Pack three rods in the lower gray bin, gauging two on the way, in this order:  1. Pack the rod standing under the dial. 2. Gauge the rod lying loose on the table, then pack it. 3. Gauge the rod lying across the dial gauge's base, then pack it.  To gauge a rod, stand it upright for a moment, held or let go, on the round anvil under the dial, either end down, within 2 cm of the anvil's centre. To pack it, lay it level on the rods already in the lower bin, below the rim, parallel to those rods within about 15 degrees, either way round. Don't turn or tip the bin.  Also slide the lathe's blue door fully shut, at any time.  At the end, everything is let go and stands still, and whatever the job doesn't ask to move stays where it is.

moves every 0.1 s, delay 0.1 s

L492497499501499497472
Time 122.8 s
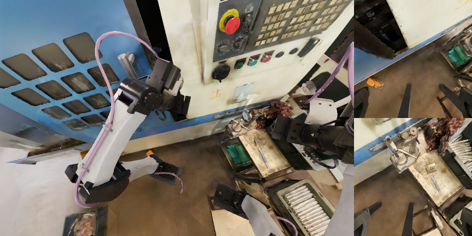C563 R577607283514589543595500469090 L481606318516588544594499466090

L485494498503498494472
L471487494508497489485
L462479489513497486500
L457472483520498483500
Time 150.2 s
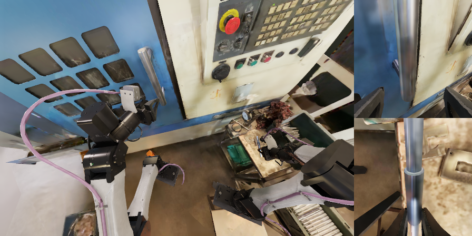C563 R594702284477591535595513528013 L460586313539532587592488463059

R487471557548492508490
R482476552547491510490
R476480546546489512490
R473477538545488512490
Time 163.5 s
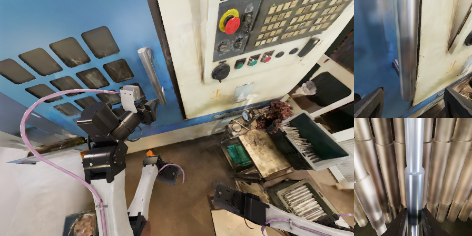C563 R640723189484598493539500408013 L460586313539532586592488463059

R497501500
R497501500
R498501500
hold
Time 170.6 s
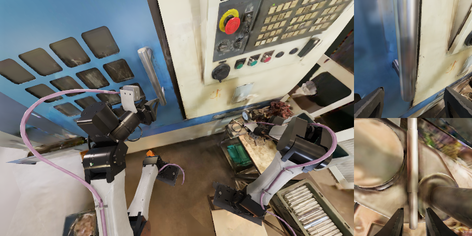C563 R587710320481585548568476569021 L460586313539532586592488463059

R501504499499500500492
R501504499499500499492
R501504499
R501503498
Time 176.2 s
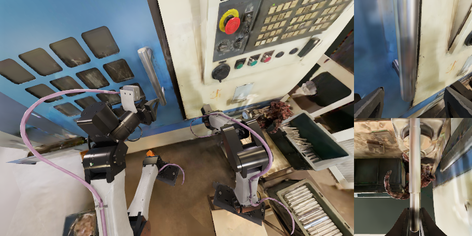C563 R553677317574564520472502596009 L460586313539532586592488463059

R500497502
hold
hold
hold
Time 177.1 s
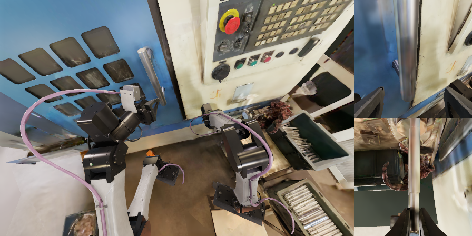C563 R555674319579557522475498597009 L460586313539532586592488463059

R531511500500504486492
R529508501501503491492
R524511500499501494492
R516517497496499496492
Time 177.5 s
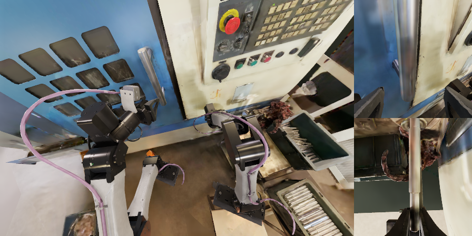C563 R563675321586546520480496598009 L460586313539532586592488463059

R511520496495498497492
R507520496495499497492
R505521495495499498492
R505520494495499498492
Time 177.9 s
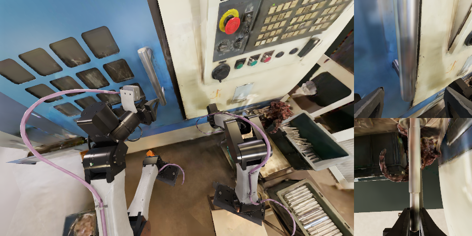C563 R566676322587545521479496598009 L460586313539532586592488463059

R504517494495500498492
R505516493495500498492
R505516493495500498492
R504515493495500498492
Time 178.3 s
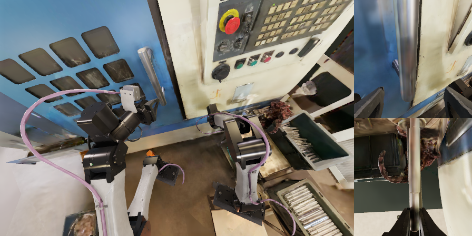C563 R566677322587545521479496598009 L460586313539532586592488463059

R505515492495500498492
R504513492495500498492
R503508494496500498492
R501506497
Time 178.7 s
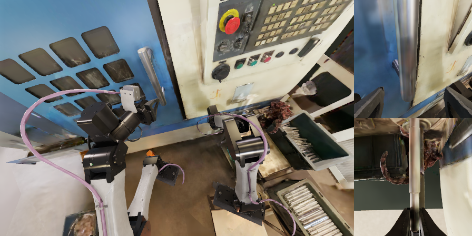C563 R567679321588544520479498598009 L460586313539532586592488463059

R500506497
R499506498
R499506498
R499505498
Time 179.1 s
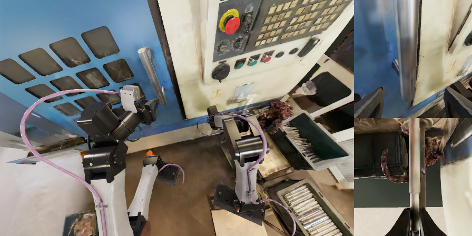C563 R567679321589542520479499598009 L460586313539532586592488463059

R499505498499500503492
R499505498
R499505498
R499505498
R499505498
R499504498
R499504498
R499504498
R499504498
R499504498
R499503498
R499503498
R499504498
R499504498
R499503498
R494498497
R489493495
R480492488500501502492
R471490482501502503492
R480487475508508506492
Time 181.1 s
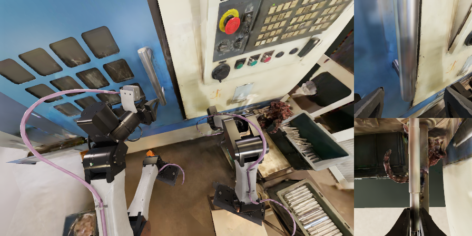C563 R566679319589542518481499598009 L460586313539532586592488463059

R494483471516515509492
R511480466524522512492
R522466470532526508492
R526461475537529505492
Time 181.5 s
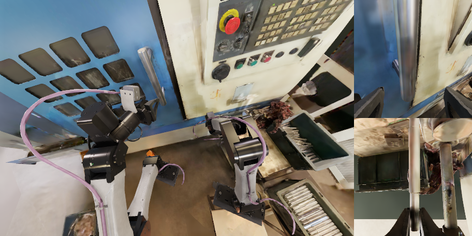C563 R564683306584553507496494600009 L460586313539532586592488463059

R524463477538530503492
R522469476537530502492
R522473473535530501492
R524477474534532501492
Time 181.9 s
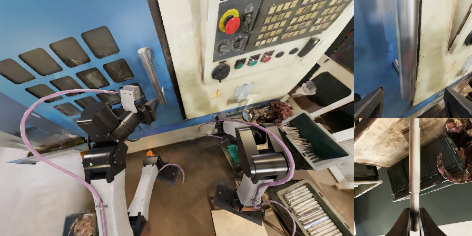C563 R572678293579561495529470591009 L460586313539532586592488463059

R525480475533533501492
R527484477531534501492
R528488477529535501492
R529492480528535501492
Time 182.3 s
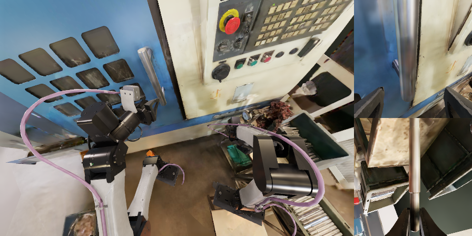C563 R580678279570569481561457567009 L460586313539532586592488463059

R530496482527535501492
R532499484526535502492
R534500486525534502492
R539502487524533503492
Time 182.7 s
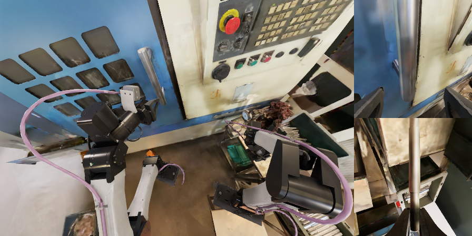C563 R588683266552579468585457530009 L460586313539532586592488463059

R542504488523532503492
R547505486524531502492
R551507484524530502492
R555508479525528501492
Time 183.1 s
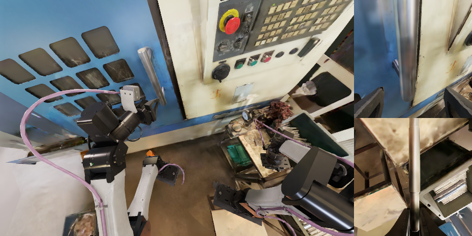C563 R599688255527591467593467486009 L460586313539532586592488463059

R557509475525527500492
R560505471526525495492
R564502467526524491492
R565498460525523487492
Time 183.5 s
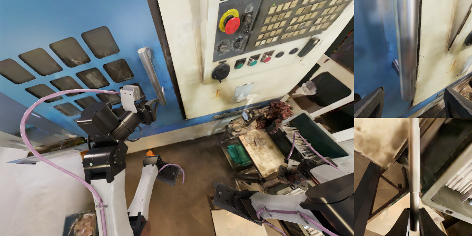C563 R609695239507598483583484446009 L460586313539532586592488463059

R566496453524522484492
R562492446521521481492
R558489441519520479492
R553487436515517477492
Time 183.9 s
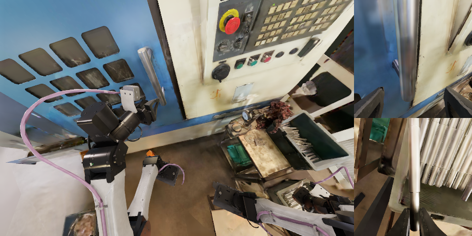C563 R619699220509599505560498420009 L460586313539532586592488463059

R551486432512515476492
R549488432507511478492
R549490433503507479492
R548493439500503482492
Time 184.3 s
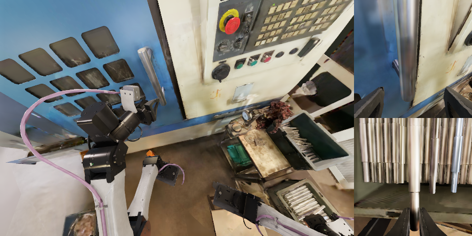C563 R625701198523596517540507409009 L460586313539532586592488463059

R544495443498500485492
R538494455496498488492
R533492465495497490492
R526489479495497492492
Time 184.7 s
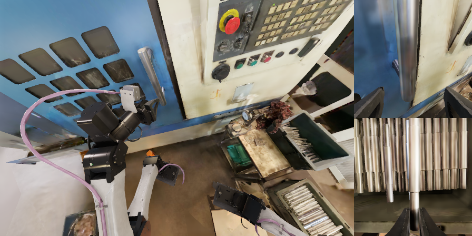C563 R633704182532593519536506407009 L460586313539532586592488463059

R523487487495497493492
R520486489495498494492
R521485489494499494492
R521485488494499494492
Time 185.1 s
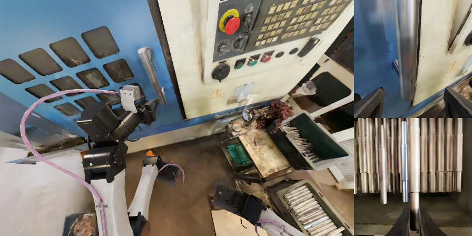C563 R634705181533592520538507408009 L460586313539532586592488463059

R522485487494499494492
R519487489495500494492
R513490492496500496492
R506494495497500498492
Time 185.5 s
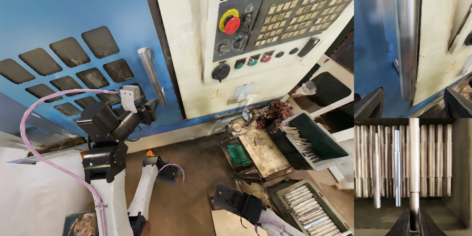C563 R637703179535592518539504408009 L460586313539532586592488463059

R504495497497500498492
R504495497497500498492
R504495497
R502495498
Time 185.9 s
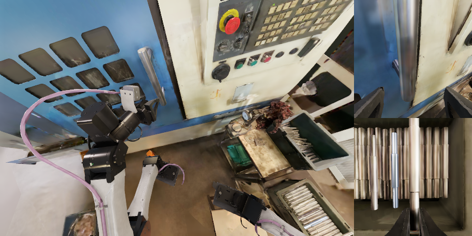C563 R638703178536591517539502408009 L460586313539532586592488463059

R501496499
R501497500
hold
R498501502
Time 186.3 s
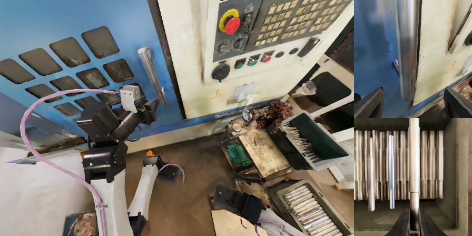C563 R639701178538591516539500408009 L460586313539532586592488463059

R498502501
R498502501
R498501501
R498501501
R498501501
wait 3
R501508499500500501492
R502516499
R503526499500500502492
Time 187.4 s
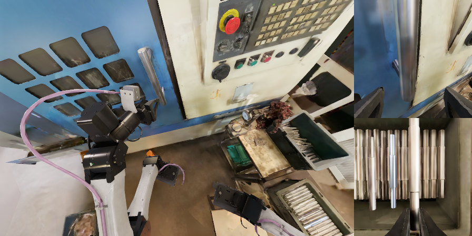C563 R638702178537591516539500408009 L460586313539532586592488463059

R503535499500500503492
R503540500500500504492
R503538500500500504492
R504534499
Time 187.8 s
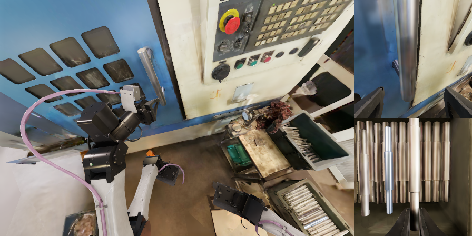C563 R639709178535592516539501408009 L460586313539532586592488463059

R505532499499501502492
R503529499
R502526500
R501520500
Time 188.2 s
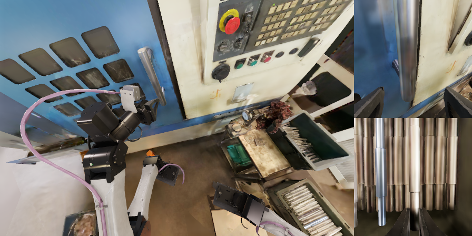C563 R640716178534593515540500408009 L460586313539532586592488463059

R501515500
R500512500
R500512500
R499512501
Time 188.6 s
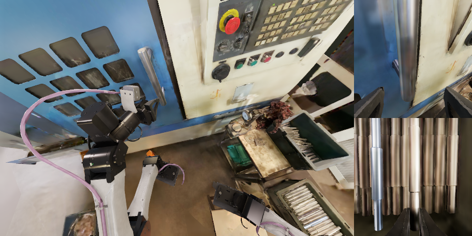C563 R640718178534593514539499408009 L460586313539532586592488463059

R498511502
R497507502
R499503501
hold
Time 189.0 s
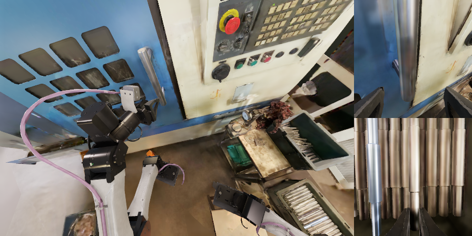C563 R640721178533593515539501408009 L460586313539532586592488463059

hold
hold
hold
hold
R500500500500499501514
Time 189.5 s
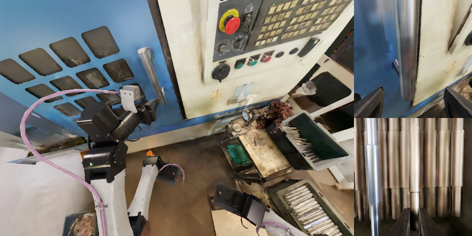C563 R640721178533593514538501408009 L460586313539532586592488463059

R500500500500499501505
hold
R495502503500500502495
R494503503
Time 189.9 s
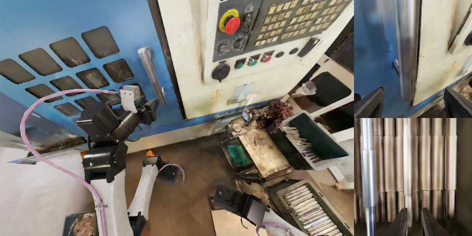C563 R641720177534593514538499408013 L460586313539532586592488463059

R494503503
R494503503
R494502502500500502509
R496501501500500501509
R499500500500500500505
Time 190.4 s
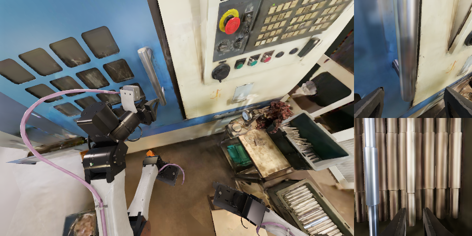C563 R640720178533593514539500408019 L460586313539532586592488463059

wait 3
R501490499
R500482499
R497464498499500503518
R497445494497500505518
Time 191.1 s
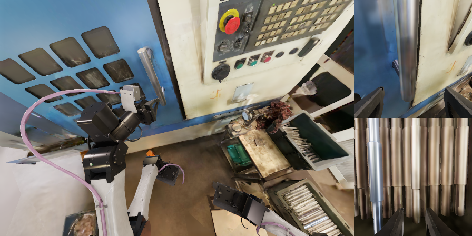C563 R639720179531594515539502408025 L460586313539532586592488463059

R497433490494500507510
R494434490493499510500
R491450493494499510500
R489463496496499510500
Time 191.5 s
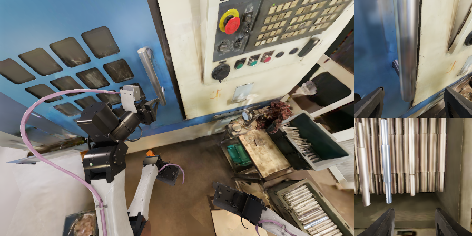C563 R638703176525596510538500407039 L460586313539532586592488463059

R490477499498499508500
R495484498498499504500
R501485497
R505485496
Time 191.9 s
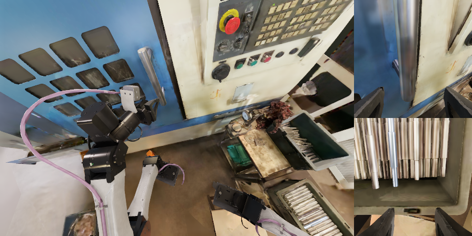C563 R634700177516598509538502407039 L460586313539532586592488463059

R506485496498499498500
R507485496498499497500
R508486496498499497500
R507490496498499497500
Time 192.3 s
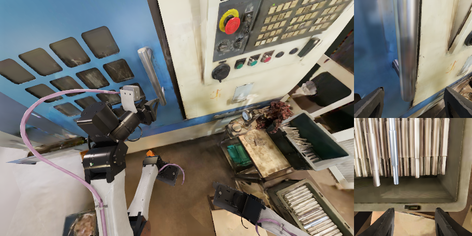C563 R634698176516598508538502408039 L460586313539532586592488463059

R504496498
hold
hold
hold
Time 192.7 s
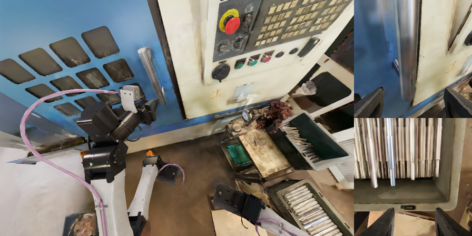C563 R636696176518598507539500408039 L460586313539532586592488463059

hold
hold
hold
hold
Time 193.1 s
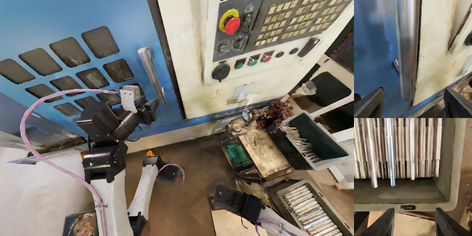C563 R636696176518598507539500408039 L460586313539532586592488463059

hold
hold
hold
hold
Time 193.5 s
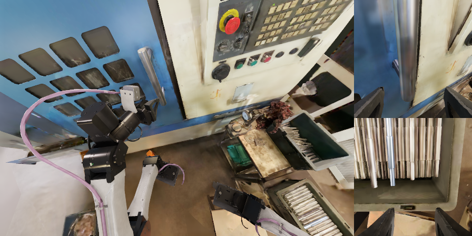C563 R636695175518598507539499408039 L460586313539532586592488463059

hold
hold
hold
hold
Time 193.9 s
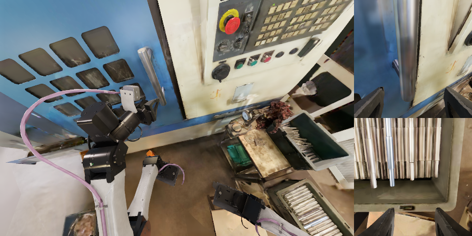C563 R636695175518598507539499408039 L460586313539532586592488463059

done
